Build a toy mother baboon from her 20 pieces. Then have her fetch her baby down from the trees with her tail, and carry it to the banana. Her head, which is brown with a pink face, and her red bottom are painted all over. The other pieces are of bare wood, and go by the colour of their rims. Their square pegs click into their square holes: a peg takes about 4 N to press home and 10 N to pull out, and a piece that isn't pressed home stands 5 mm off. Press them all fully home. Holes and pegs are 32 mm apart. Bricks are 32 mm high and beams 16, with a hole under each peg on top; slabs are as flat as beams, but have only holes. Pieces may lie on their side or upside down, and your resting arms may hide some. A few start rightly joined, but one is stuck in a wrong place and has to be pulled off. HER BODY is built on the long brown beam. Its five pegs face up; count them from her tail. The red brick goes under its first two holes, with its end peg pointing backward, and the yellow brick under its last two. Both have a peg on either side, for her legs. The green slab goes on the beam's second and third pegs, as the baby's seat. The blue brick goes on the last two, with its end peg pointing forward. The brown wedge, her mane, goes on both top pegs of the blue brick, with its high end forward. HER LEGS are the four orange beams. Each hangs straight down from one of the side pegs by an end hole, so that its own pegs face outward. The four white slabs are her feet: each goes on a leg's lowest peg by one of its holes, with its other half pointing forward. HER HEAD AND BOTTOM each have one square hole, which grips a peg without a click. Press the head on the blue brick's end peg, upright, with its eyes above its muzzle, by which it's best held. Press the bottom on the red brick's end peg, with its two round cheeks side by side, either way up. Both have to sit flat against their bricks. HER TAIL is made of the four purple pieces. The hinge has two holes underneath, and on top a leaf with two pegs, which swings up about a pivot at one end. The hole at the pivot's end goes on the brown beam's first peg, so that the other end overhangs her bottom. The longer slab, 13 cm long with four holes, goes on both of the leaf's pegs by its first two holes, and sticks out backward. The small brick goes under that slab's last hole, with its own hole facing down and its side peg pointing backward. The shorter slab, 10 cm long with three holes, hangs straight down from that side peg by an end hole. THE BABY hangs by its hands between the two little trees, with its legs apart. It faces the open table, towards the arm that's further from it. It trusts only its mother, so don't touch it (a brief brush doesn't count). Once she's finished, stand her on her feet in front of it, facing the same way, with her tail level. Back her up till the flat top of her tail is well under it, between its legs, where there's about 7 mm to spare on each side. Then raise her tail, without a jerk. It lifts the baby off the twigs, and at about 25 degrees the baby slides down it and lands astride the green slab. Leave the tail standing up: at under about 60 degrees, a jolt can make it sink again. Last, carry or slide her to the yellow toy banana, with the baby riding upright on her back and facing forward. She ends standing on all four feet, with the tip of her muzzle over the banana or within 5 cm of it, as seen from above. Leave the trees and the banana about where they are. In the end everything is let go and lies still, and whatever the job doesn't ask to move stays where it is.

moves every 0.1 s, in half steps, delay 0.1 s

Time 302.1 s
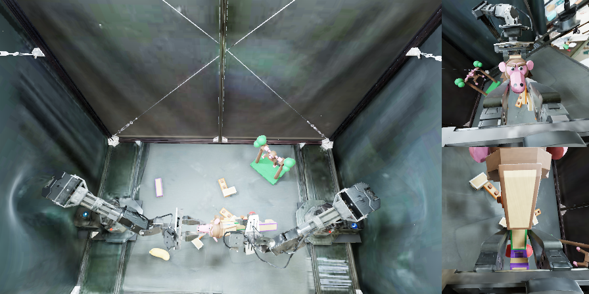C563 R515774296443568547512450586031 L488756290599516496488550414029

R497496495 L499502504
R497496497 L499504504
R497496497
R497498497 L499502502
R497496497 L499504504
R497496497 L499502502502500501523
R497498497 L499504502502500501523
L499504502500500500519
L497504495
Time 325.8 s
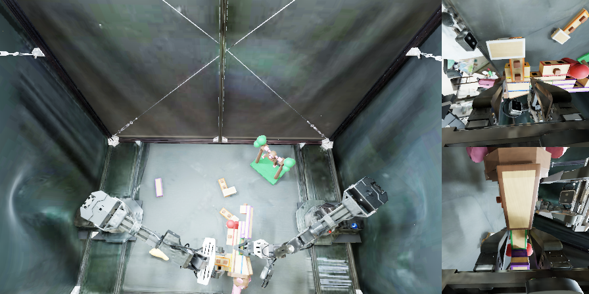C563 R516776273414550497450413501031 L505771262549587503514488598051

R498494499 L487482501
R498496499 L482466499
L475454510498498499500
L470448519496494501500
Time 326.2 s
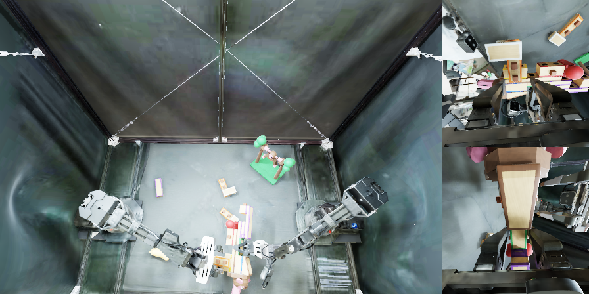C563 R515776273413550497450413501031 L502766264548588504512489599051

L467464554493482504500
L470484585492470508500
R496496507504502501490 L468510622491456512500
R492490514510502501490 L464528639488446513500
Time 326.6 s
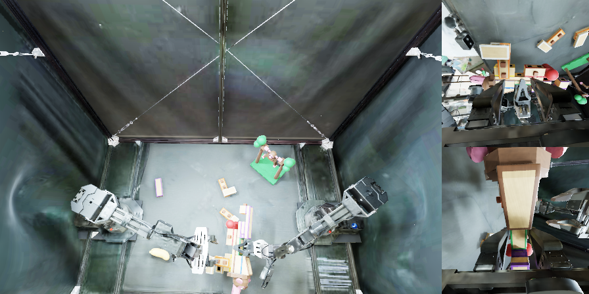C563 R515776273413550497450413501031 L497764276543590507496494600051

R482482530523504500490 L455540643486442515500
R474474543531504500490 L444544643486442515500
R472470561540506498490 L431546637486440515500
R471470571547508494490 L423548631484438514500
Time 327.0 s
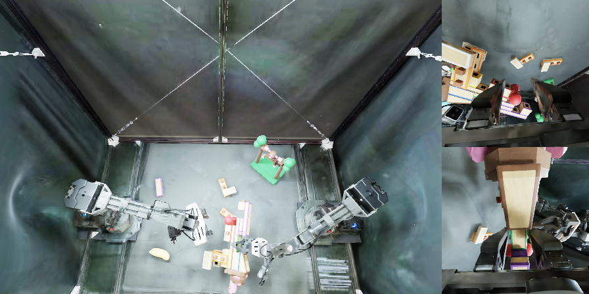C563 R512771279413549506451414486031 L487771303531594514460500592051

R475472574549508488490 L413550622484436514500
R477476573548508483490 L402552615482434514500
R483480572545508479490 L391552602482432514500
R488482569544506474490 L383554593482430514500
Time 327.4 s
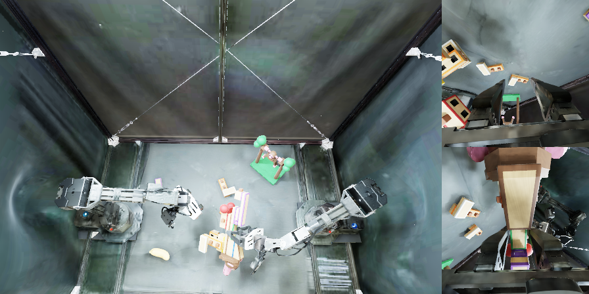C563 R508765292417551525444426463031 L470779325518597514426504567051

R494484564542504472490 L374558581482428514500
R496486563541502469490 L368560571480424513500
R499488560538500464490 L361562551478422515500
R503490559535498462490 L358564537478420515500
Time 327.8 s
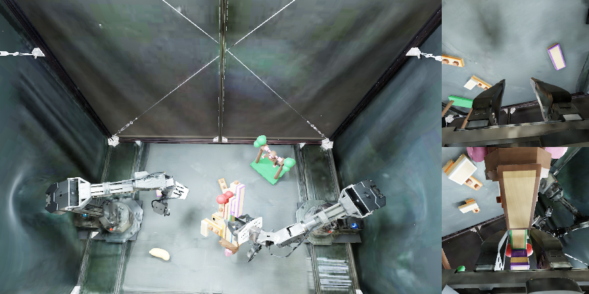C563 R508761305429558541431453445031 L443789340504600507402503518051

R507492553531496459490 L373564519480430511500
R508494550530492456490 L391568505483440510500
R511498544527490453490 L427562495486460507500
R512498540523488452490 L453556492490474506500
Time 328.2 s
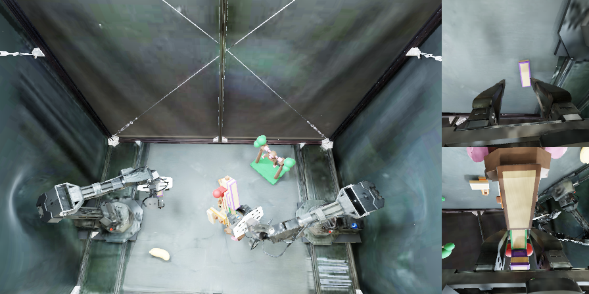C563 R510759312441565548426480436031 L426798341499600500401499486051

R516500535519484451490 L477540492493486504500
R514498533517480451490 L489530493495494505500
R515500529513478452490 L495522495495498505500
R516502525511476451490 L495518495497500505500
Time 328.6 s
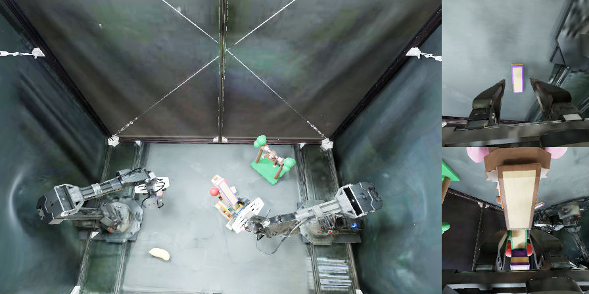C563 R513757318457575549432509427031 L424802341499600498402499480051

R516500519507470450490 L495514495
R517500515504468452490 L495514495
R516500510501468457490 L496514493497500505500
R513502507499470463490 L496512493
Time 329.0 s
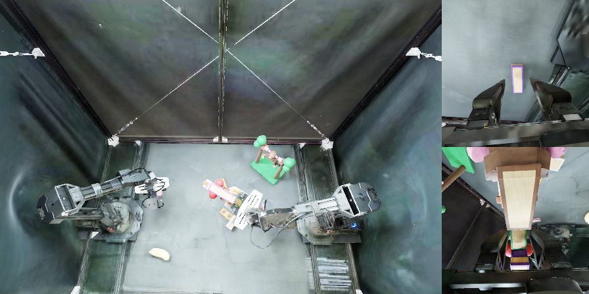C563 R516756320472585544456529415031 L423803341498600498402498479051

R509502504499478473490 L497510495
R505504505499484479490 L499506496
R501506504499490487490 L499504498
R498506506502494492490
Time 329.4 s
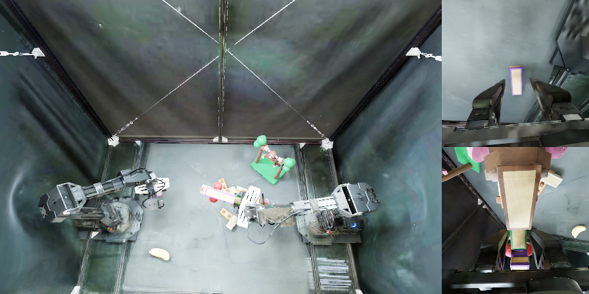C563 R517755320477588541465532412031 L423804340497600497402496479051

R498506506501496496490
R498506506
R498506506
R498506506503496497490
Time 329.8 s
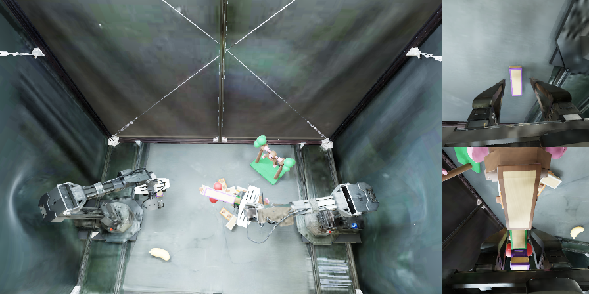C563 R517755320477589540466532411031 L423804340497600497402496479051

R498504506
R499504504
R501504502
hold
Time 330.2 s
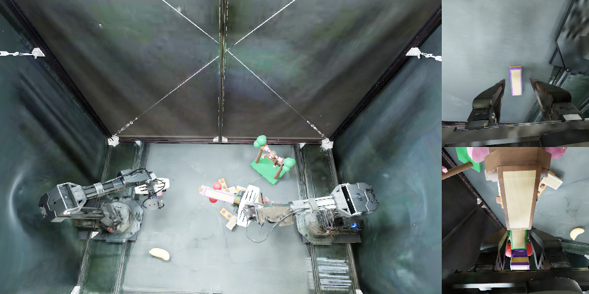C563 R517756321477588541467532411031 L423804340497600497402496479051

hold
hold
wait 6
L502518501
L502538501
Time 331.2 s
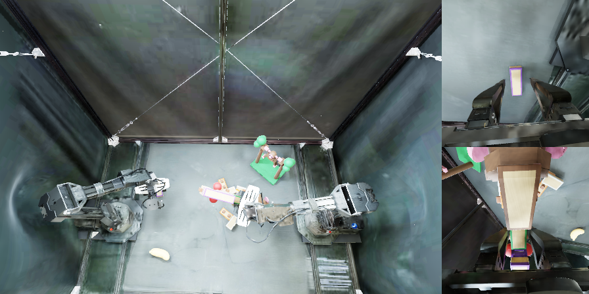C563 R517756321477588541467533411031 L423804341497600497402496479051

L500546500
L498546501
L498534501
L498522499
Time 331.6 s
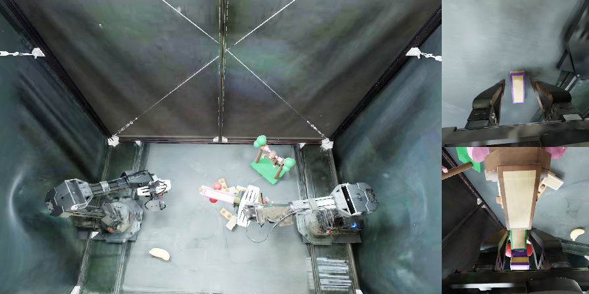C563 R517756321477588541467533411031 L424812341497600497402497479051

L498512499
L496506501
L496502499
L496502499
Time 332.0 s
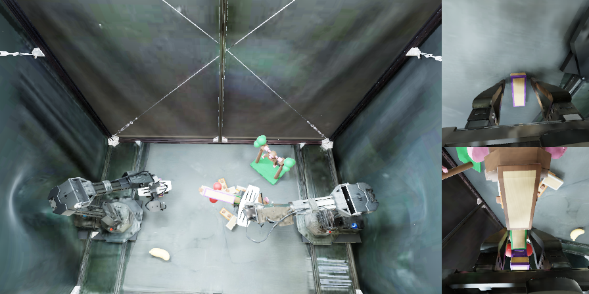C563 R517756321477588541467533411031 L423813341497600497402496479051

L496502499
L496502499
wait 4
R498498499 L499500502501500498460
L500500500501500498460
R500498500 L500500500501498498462
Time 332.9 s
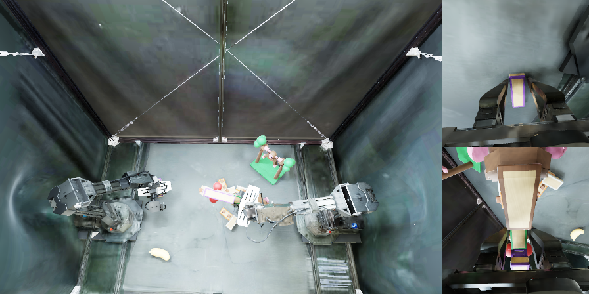C563 R517756321477588541467533411031 L423814341497600497402496479030

L502498501501500498470
R499496502502500499490 L500498500500500500470
R499496502 L502498501500500500470
R498496501 L500492500
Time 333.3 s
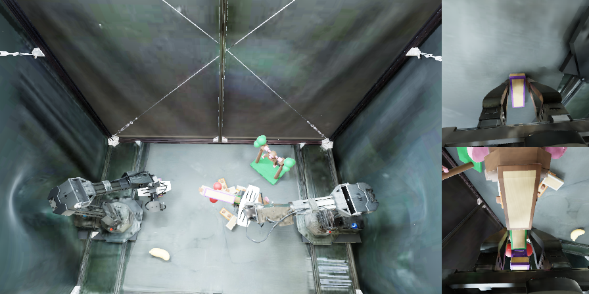C563 R518756321478588542468534412031 L423814341497600497402497479030

R498496501 L502488501
R496496499 L505472503501498498490
R496496499 L513456505501496496490
L535432507502488486490
